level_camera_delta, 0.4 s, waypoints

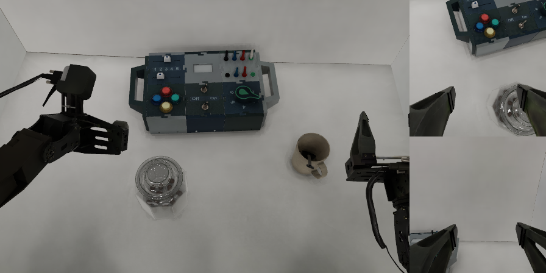R 285 485 288, 1 0 100, 100 -4 -1, 66. L -186 598 337, 21 78 59, 97 -8 -23, 66. Camera 869, 0 88 47, 100 0 0

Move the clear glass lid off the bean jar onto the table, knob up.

L566540468450516520500
